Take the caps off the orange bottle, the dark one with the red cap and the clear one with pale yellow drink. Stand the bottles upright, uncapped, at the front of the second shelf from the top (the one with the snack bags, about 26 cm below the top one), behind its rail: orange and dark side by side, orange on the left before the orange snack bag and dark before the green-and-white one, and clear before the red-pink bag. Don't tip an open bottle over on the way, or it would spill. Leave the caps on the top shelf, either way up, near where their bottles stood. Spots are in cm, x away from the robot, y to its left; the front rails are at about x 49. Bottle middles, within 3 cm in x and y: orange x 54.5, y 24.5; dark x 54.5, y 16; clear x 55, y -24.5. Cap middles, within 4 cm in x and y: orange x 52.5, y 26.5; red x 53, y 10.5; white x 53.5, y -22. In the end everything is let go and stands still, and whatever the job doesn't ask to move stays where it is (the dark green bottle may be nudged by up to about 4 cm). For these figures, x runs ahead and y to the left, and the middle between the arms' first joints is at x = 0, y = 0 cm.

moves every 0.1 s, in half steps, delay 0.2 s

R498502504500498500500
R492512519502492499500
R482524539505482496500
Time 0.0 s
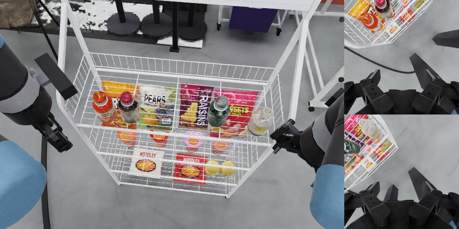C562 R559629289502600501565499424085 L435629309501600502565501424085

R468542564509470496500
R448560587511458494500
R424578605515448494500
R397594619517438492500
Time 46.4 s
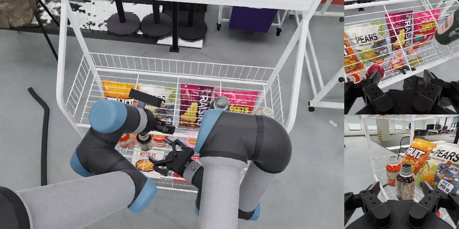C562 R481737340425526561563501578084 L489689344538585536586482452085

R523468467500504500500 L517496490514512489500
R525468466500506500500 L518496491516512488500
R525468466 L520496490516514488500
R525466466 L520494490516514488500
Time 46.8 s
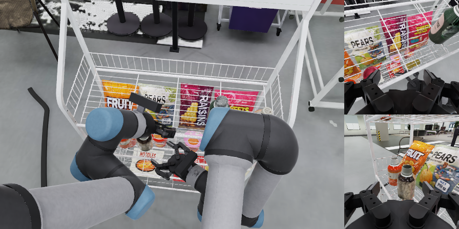C562 R484733336426526562564500577084 L490689343543581539583481447085

R524468469 L519494488516514488500
R524466469500504500500 L517494490516512488500
R525466471 L517496490516512488500
R525464471500504500500 L517496490516512488500
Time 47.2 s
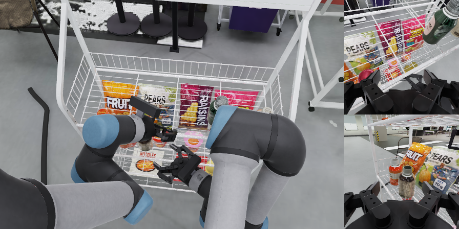C562 R487730332427526563566501575084 L492689342550576542579481441085

R525464471500504500500 L519496488517514490500
R525464471500504500500 L519496488517514490500
R524464472502504499500 L517496490516514491500
R525464473498502494500 L517496490514512489500
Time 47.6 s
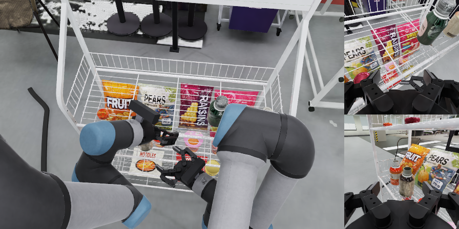C562 R490727329428526564567501574084 L494689340555571544575482436085

R525464473493500488500 L517496490514512489500
R526464475490498483500 L519496488514512489500
R526464475487496480500 L519494488516512488500
R526464475485494476500 L519494488516514488500
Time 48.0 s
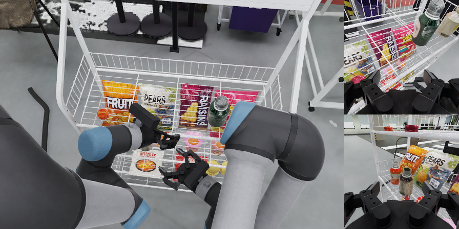C562 R493723326430529565568500574084 L496688339560566545571483431085

R527464477483492475500 L517494490516514488500
R527464477482492473500 L517496490516514488500
R527464477481492472500 L517496490516512488500
R527462477481492472500 L517496490516512488500
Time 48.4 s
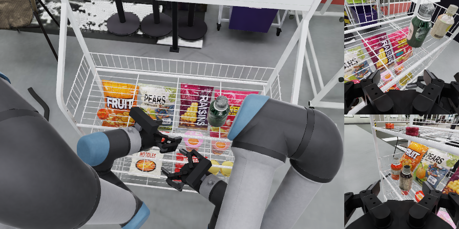C562 R496719323431540561566498575084 L498688338566560545566484426085

R527462477481492472500 L517496490516512488500
R527462477479492473500 L514496489516512491500
R529462478479492473500 L517494490516512491500
R527462479479492473500 L516494491517512490500
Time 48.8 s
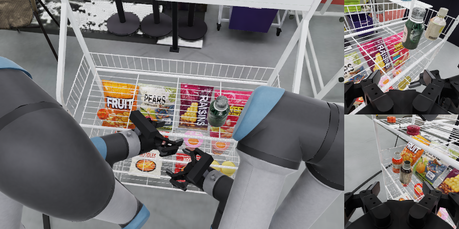C562 R499714321435553555563496578084 L500688336571554545561486422085

R527462479481492472500 L518494491516514488500
R526462478481490472500 L518494491516514488500
R526462478481490472500 L518494491516514488500
R526462478481490472500 L517494492516512488500
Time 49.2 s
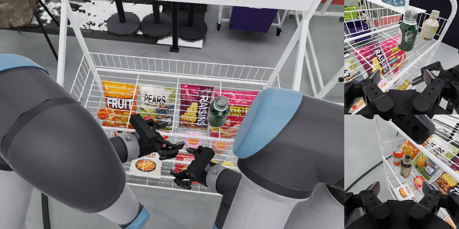C562 R503710319440564548560496580084 L501688335575549545556488418085

R526462478480490470500 L517494492516512488500
R524462479481492472500 L516494491516512488500
R524462479481492472500 L516494491516512488500
R526460481481492472500 L516494491516512488500
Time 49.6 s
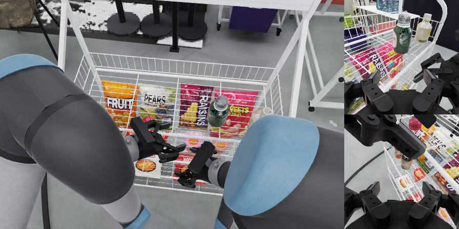C562 R506706317447574540556495582084 L503688334579543543551491415085

R526460481481490472500 L517494492516512488500
R526460481481490472500 L517494492516512488500
R527460482481490472500 L517494492516512488500
R527460482481490472500 L516494491516512488500
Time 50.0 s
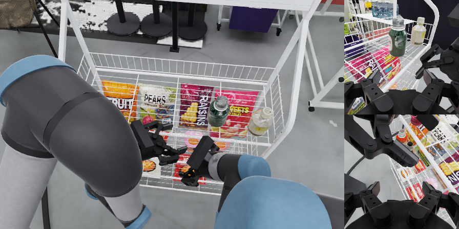C562 R510701315455583533553496585084 L505687332583536542547494412085

R525462483482492473500 L516494491514512489500
R524464485483492475500 L514494492514512489500
R521468484486494478500 L512494493513510490500
R521468484486492478500 L512488496510506493500
